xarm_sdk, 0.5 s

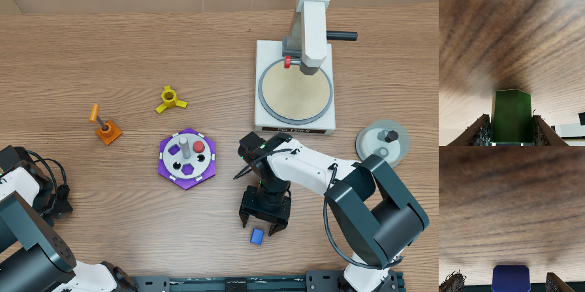R 136 -53 20, -52 19 -83, -32 -95 -2, 54. L 136 486 28, -38 49 -79, -80 -60 1, 28. Camera 26 45 903, 33 -1 -94, -3 -100 1
right.set_servo_cartesian([135.5, -53.3, 20.2, -178.8, 33.7, -17.7])
right.set_gripper_position(511)
left.set_servo_cartesian([135.9, 485.5, 28.1, 179.2, 38.1, -53.5])
left.set_gripper_position(264)

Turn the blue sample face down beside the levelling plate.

right.set_servo_cartesian([127.1, -55.9, 14.0, -180.3, 34.4, -18.7])
right.set_gripper_position(519)
left.set_servo_cartesian([135.3, 485.7, 28.0, 179.1, 38.3, -53.6])
left.set_gripper_position(0)
